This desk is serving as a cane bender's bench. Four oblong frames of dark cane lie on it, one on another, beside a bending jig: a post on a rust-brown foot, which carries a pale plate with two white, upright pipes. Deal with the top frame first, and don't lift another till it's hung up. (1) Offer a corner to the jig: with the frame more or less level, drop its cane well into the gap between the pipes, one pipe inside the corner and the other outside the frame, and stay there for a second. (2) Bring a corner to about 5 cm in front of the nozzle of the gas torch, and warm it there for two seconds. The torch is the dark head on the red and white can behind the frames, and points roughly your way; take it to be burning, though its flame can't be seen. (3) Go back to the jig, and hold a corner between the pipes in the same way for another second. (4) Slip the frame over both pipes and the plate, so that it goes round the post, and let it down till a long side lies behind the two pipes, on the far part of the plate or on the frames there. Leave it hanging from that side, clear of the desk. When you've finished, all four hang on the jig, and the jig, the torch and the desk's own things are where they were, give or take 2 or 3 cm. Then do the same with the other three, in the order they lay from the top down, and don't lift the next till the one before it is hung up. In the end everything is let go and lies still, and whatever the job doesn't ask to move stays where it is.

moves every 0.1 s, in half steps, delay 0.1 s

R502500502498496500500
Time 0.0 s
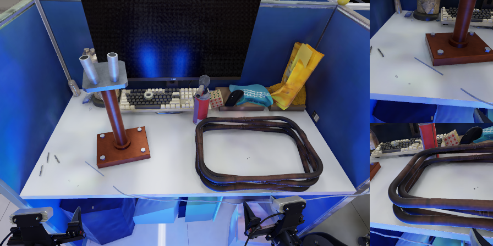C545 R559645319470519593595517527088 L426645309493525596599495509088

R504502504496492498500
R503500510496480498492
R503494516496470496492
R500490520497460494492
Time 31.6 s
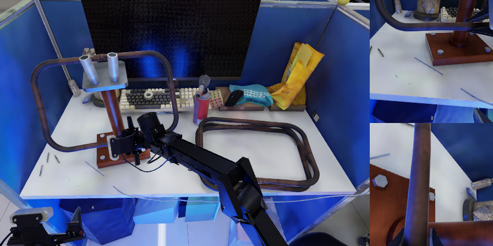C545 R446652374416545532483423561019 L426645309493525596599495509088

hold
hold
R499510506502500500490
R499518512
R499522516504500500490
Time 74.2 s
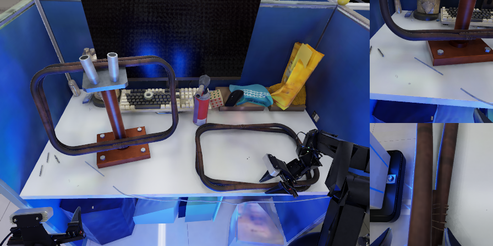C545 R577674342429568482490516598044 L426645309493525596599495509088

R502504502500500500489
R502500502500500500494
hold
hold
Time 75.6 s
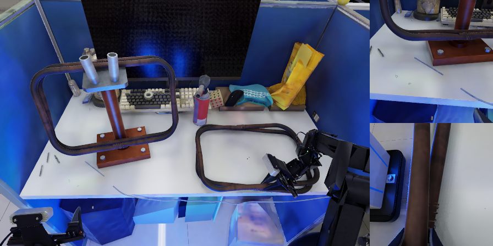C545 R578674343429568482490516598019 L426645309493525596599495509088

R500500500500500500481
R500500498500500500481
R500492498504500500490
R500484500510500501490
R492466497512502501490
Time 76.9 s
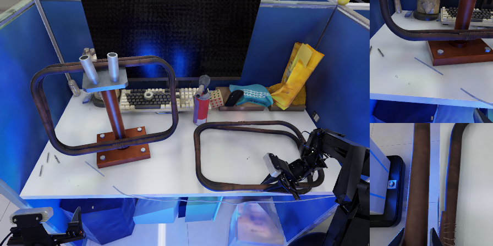C545 R573665337428568486493514599019 L426645309493525596599495509088

R492486519511502507490
R493486515509502507490
R495492510508502505490
R497496506
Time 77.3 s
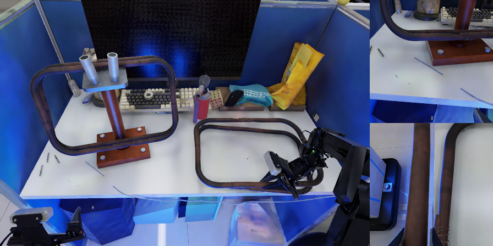C545 R572663339426567489494510599019 L426645309493525596599495509088

hold
hold
hold
R501496492
R503490484
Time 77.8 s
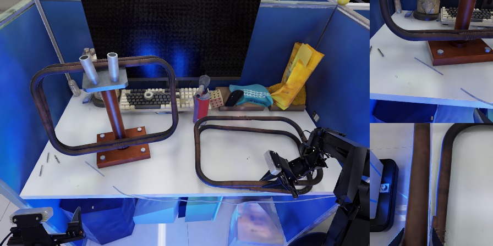C545 R572663339426566490494508599019 L426645309493525596599495509088

R503478462502506502490
R503468444504508504490
R496450431510508505490
R487438425513506507490
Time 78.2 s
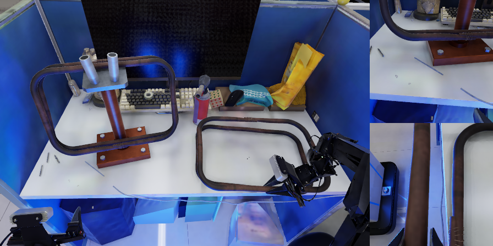C545 R573657329425565496498505600019 L426645309493525596599495509088

R470424427517504510490
R462418434519504512490
R448412457519504512490
R440408477517504512490
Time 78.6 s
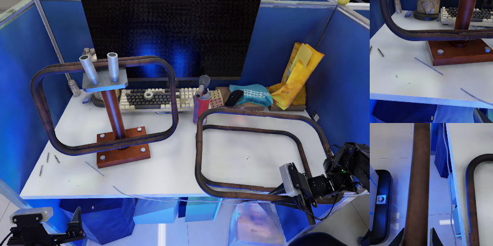C545 R567643318422562505501493600019 L426645309493525596599495509088

R432408500513506511490
R430410514507510511490
R429414532503512510490
R428418544501514510490
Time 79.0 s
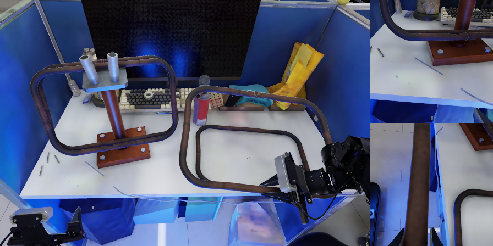C545 R554626317419557512503483599019 L426645309493525596599495509088

R429422554499514510490
R429422558497516512490
R426426562497516512490
R426428566497518510490
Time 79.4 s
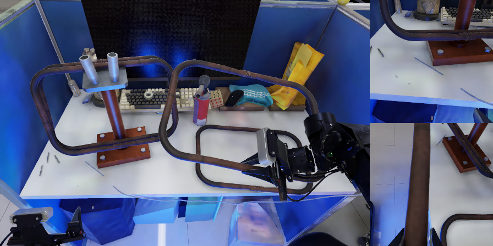C545 R540611324417553517510484598019 L426645309493525596599495509088

R425434572495520508490
R427440576495522506490
R435450572495522506490
R444458565497522506490
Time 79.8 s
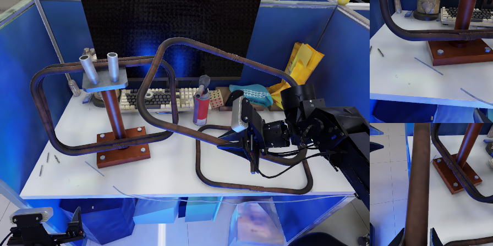C545 R522598334414548520518492598019 L426645309493525596599495509088

R448460562500520504490
R448460564502520504490
R444460563503522506490
R444460563503522506490
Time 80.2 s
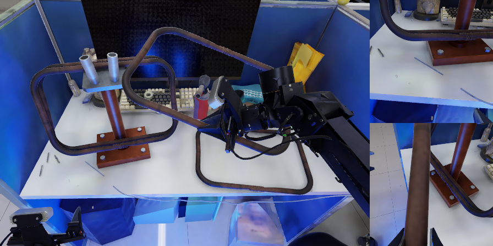C545 R513593340414546523524497597019 L426645309493525596599495509088

R444460563503524506490
R442460563505524507490
R442462563505526507490
R440464565505528507490
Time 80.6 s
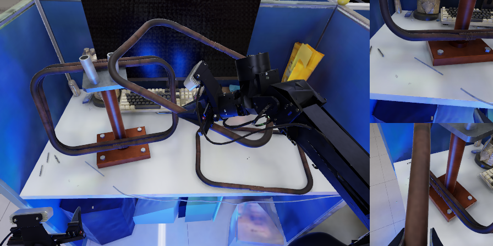C545 R501588347415545527531502595019 L426645309493525596599495509088

R440466565504528504490
R444468561506528505490
R449478556504528502490
R451484554504528500490
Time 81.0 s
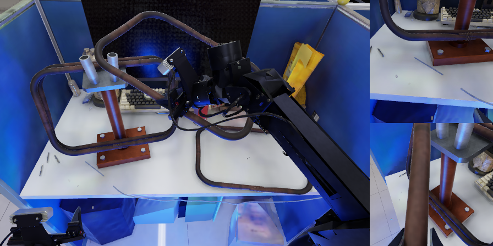C545 R488585354417544534540505591019 L426645309493525596599495509088

R468500543502524496490
R487514533501522492490
R502522526501518490490
R510520527503518490490
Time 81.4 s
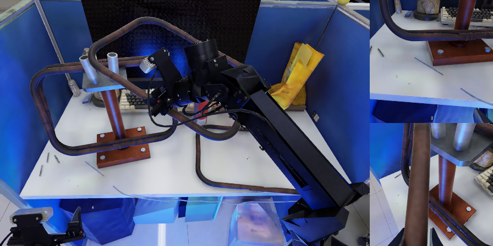C545 R481588356421549537546507589019 L426645309493525596599495509088

R510518525503514490490
R506512523505514492490
R504508522507512495490
R504502524509512495490
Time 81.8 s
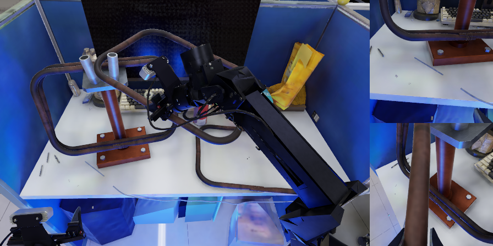C545 R482593356425555536548508587019 L426645309493525596599495509088

R506502527509512495490
R506506527509512495490
R506506527509512495490
R506504527510512495490
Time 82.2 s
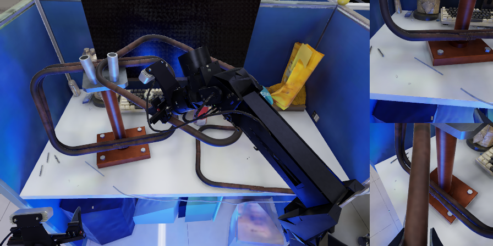C545 R482596355427558535549509587019 L426645309493525596599495509088

R504496526510512495490
R504492526512510497490
R504486526514510499490
R503488528514510499490
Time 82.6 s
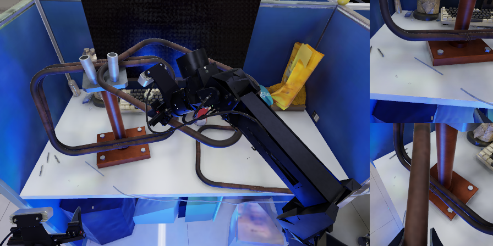C545 R482598355428561534549509587019 L426645309493525596599495509088

R506484527512512501490
R506484527512512501490
R504486522510510501490
R503492514506506501490
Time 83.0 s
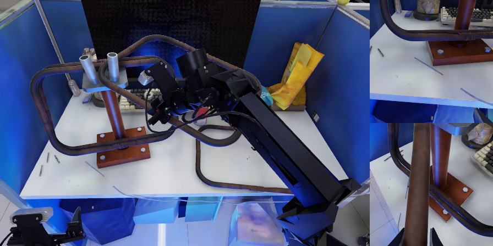C545 R482597357429559538551506586019 L426645309493525596599495509088

R501494506
R500496504
R500496502
hold
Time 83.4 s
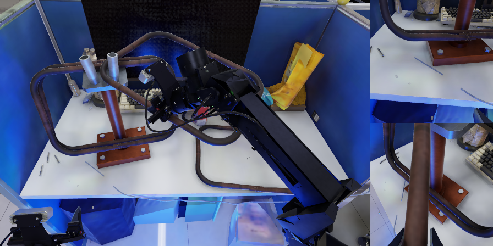C545 R483596358430559541553504585019 L426645309493525596599495509088

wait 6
R500494502502500502490
R498484502504500504490
R495462506509498511490
R493444507515496517490
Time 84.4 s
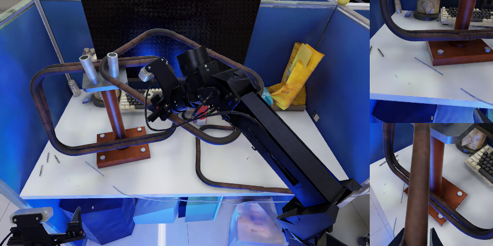C545 R482593359429556542553503585019 L426645309493525596599495509088

R493444505514496519490
R498448500511496517490
R510460481505498510490
R520472462501498506490
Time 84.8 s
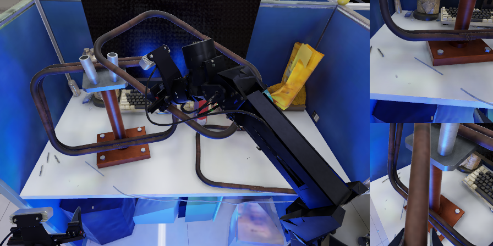C545 R481586360424547545552502585019 L426645309493525596599495509088

R531482445498498502490
R536488435496498500490
R533496441494498497490
R533508441494498497490
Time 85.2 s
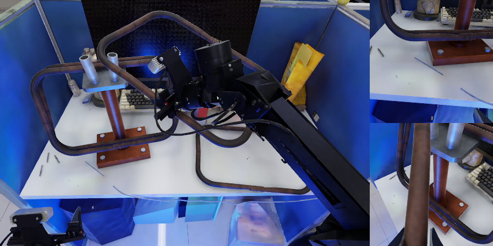C545 R488583350423547544552504586019 L426645309493525596599495509088

R538522439492500495490
R540522435490500495490
R525510462
R524522462496500496490
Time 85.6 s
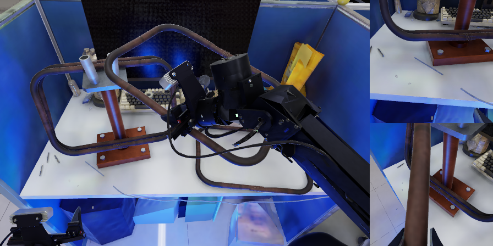C545 R494585339424550542552507585019 L426645309493525596599495509088

R526540452495500493490
R533544443493500493490
R521522466
R521526470496500496490
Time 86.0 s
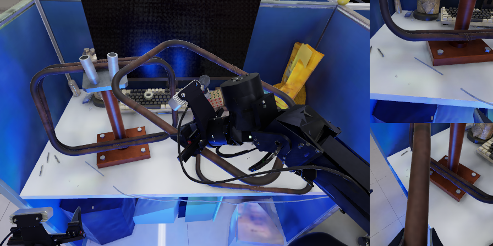C545 R500591329426554540552508585019 L426645309493525596599495509088

R524542460495500493490
R531552449493498493490
R519534468496500496490
R517534469496500496490
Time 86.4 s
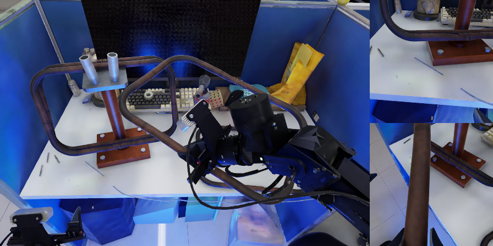C545 R505598321428558538552509585019 L426645309493525596599495509088

R522546462497500494490
R528558452495500493490
R518538474
R516540479496500496490
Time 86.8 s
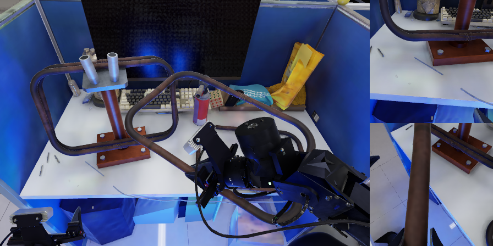C545 R509605314429561536551509585019 L426645309493525596599495509088

R520552474496500496490
R525560468495500493490
R518542478494500495490
R515536491
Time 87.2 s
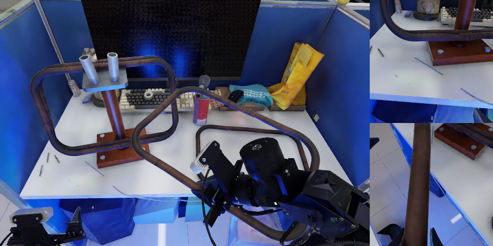C545 R513614309431563534551510585019 L426645309493525596599495509088

R514536497496500496490
R512536497494500495490
R510530495
R509526495
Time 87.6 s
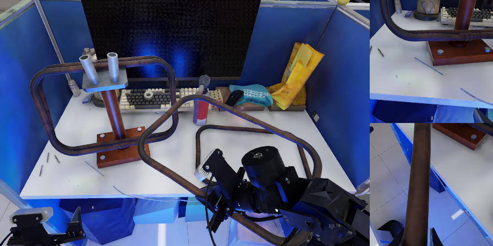C545 R515619308432565534553511584019 L426645309493525596599495509088

R506520497
R504518496498498498490
R504520496
R506522497
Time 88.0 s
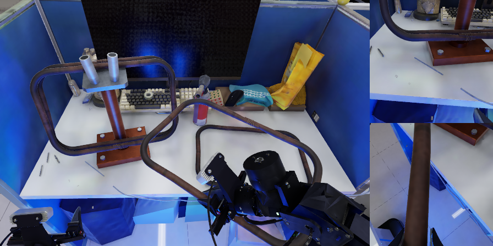C545 R516622308432566534553511584019 L426645309493525596599495509088

R506518497496498498490
R502512496
R500508496
R500508496
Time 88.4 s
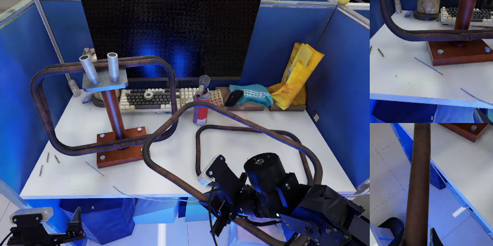C545 R517624308433566533553512584019 L426645309493525596599495509088

R500508496
R500508496
R500508496
R502508498
R502506498
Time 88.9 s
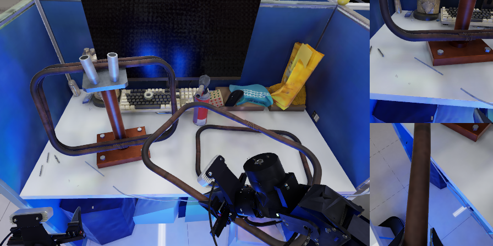C545 R517624307433566532552512584019 L426645309493525596599495509088

hold
hold
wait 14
R494490499504498500490
R488482499506498503490
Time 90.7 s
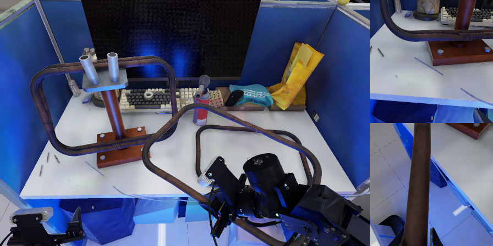C545 R517625307433567532552512584019 L426645309493525596599495509088

R477458510512500505490
R466436525517502508490
R455418550521502512490
R452412566519502514490
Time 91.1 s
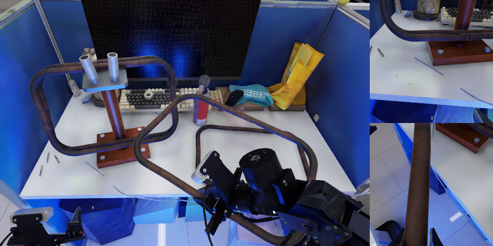C545 R511616310430562535550507586019 L426645309493525596599495509088

R451410578519502516490
R451410578517500516490
R450414582515500515490
R452416582515498515490
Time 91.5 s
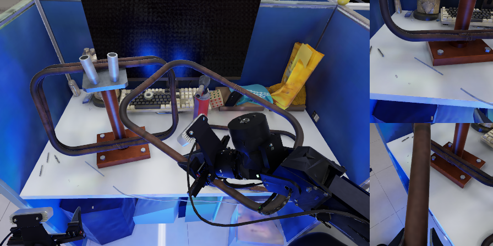C545 R502600325425552541551504586019 L426645309493525596599495509088

R457432574511498513490
R462444565509498511490
R465454559507500509490
R479468536505500507490
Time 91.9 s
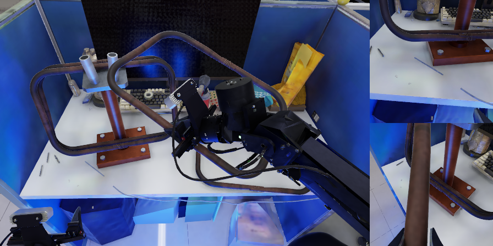C545 R495591338423546544550503586019 L426645309493525596599495509088

R476472538504500504490
R469468551
R465470559504500504490
R467478557
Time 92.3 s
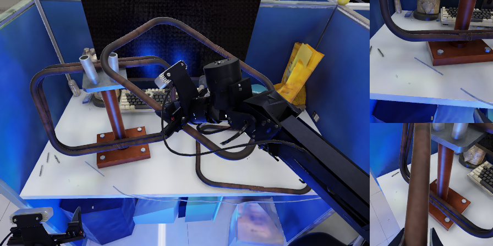C545 R489587348422544545551503586019 L426645309493525596599495509088

R465480559
R474484544
R483496529500500498490
R486500523498500496490
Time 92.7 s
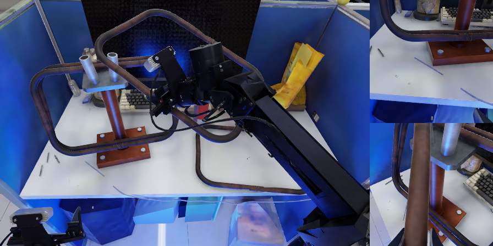C545 R483585358422544545551503586019 L426645309493525596599495509088

R493516511495500491490
R502536500491500487490
R507542495491502485490
R506538497493504485490
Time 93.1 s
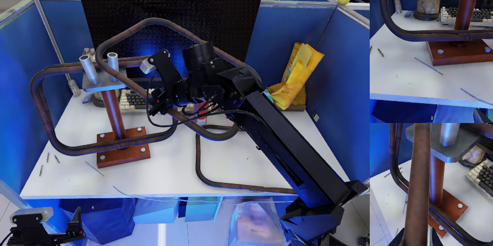C545 R482591359426552542551504586019 L426645309493525596599495509088

R504530498495502488490
R502526498497502490490
R502510500
hold
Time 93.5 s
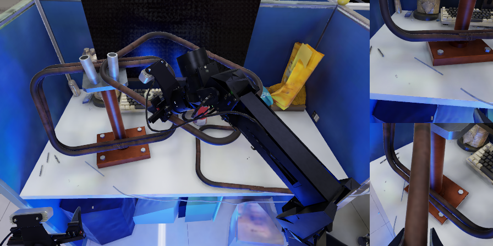C545 R483597359430559540552504585019 L426645309493525596599495509088

R502494502
R502494502
R502494502
R500492502
R500492500
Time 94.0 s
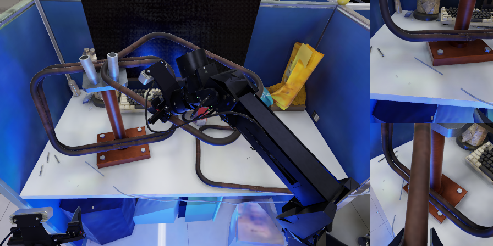C545 R483597359431559541553503585019 L426645309493525596599495509088

R500492500
R500494500
R500494500
R500496500
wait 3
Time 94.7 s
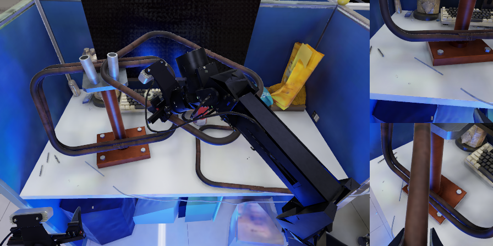C545 R483597359430559541553503585019 L426645309493525596599495509088

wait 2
R500492500502500504490
R500482502503498506490
R497460506507498513490
R493446505511496517490
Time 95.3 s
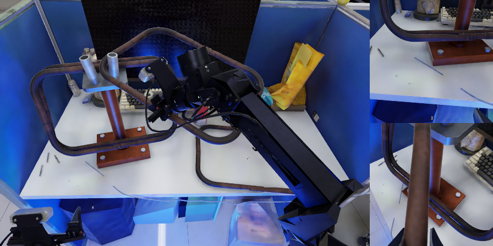C545 R483594359429556543553502585019 L426645309493525596599495509088

R491446505510496519490
R492450501509496517490
R489466491507488511490
R484482480508480505490
